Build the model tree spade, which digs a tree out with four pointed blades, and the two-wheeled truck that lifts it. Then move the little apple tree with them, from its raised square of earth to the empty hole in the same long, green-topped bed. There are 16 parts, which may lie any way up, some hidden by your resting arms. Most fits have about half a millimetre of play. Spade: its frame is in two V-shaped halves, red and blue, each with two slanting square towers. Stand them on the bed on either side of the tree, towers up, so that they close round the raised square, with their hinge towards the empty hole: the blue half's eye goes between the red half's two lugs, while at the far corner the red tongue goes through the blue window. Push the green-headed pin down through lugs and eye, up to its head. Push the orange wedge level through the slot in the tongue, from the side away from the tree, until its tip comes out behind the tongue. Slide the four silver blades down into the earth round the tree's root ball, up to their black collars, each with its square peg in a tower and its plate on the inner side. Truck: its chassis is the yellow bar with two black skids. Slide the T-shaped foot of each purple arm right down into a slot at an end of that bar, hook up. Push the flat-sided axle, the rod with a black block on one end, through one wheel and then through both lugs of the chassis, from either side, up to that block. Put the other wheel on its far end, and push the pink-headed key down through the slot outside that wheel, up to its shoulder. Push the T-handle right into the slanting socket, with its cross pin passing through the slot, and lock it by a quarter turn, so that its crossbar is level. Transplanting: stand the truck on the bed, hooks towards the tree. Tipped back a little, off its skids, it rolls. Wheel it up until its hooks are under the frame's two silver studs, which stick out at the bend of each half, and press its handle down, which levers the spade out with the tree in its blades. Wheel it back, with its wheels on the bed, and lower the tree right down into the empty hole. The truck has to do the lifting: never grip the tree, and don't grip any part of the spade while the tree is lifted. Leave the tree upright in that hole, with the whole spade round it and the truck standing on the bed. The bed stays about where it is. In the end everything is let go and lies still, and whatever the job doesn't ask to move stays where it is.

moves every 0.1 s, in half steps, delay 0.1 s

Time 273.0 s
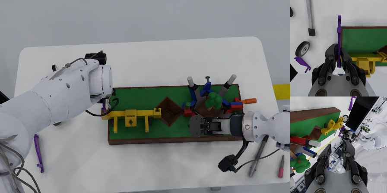C567 R532702312417554516444422471030e633618264 L462729347499597526600500503006e432622277

L498510500
L498508500
L498512500
L500514500
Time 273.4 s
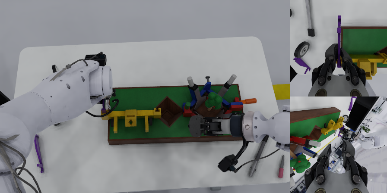C567 R532702312417554516444422471030e633618264 L462731347499597526600500503006e432623277

L500512500
L500512500
L500514500
L500512500
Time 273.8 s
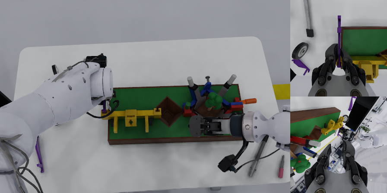C567 R532702312417554516444422471030e633618264 L462734347499597526600500503006e433625277

L498512500
L498514500
L498512500
L500508500
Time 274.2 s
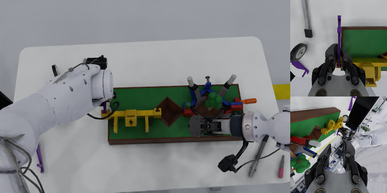C567 R532702312417554516444422471030e633618264 L462736347499597526600500503006e433626278

L500506502
L498506500
L498508500
L498508500
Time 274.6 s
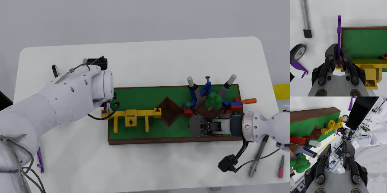C567 R532702312417554516444422471030e633618264 L462737347499597526600500503006e434627278

L498508500
L498508498
L500500500
hold
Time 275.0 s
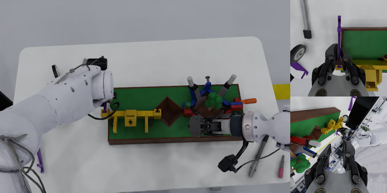C567 R532702312417554516444422471030e633618264 L462738347499597526600500503006e434628278

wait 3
L500500500500500500515
L500500500500500500515
L500500500500500500512
hold
hold
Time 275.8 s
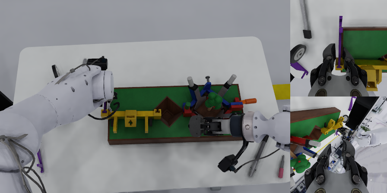C567 R532702312417554516444422471030e633618264 L462738347499597526600500503020e434627278

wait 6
R514502501502498494500 L500488498500500500507
R526504501507498488500 L500478494500500500507
R546502502511500478500 L497462488
R558502501511498471500 L497452484
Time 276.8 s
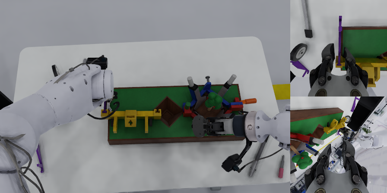C567 R536703312421559517439427469030e634617262 L462735347499597526600500503027e433625277

R562498503513498471500 L479458475498496498500
R562498505515498471500 L464472466496494498500
R554500501511498473500 L446494459494492500500
R546500502509498476500e501474478 L442506459494492500500e449502472
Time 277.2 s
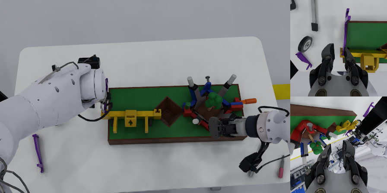C567 R549704312436574522425446462030e637612256 L457728341499597524600499506027e426619273

R540500502509498480500 L440510459494492500500e447508471
R534500500509500484500 L446510459494492498500
R526500499507500486500 L444510459492492498500
R524500499505498488500 L440510459492492500500
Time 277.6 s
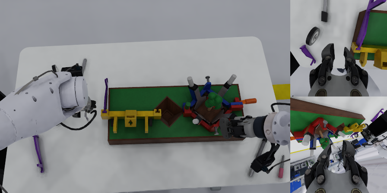C567 R557705312447580526419460458030e638609252 L445729333498598520599499511027e417619267

R514500501502498492500 L440510461494492500500
R504500500 L440512459494492498500
L440512459494492500500e458510464
L440510459494492500500e460512464
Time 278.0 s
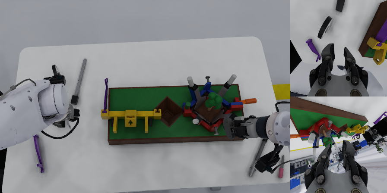C567 R559705313450582527417464457030e638608251 L432731325498599515599500517027e410619261

L444510459494492498500
L442512461494492498500
L442512461492492498500
L440510459492492500500
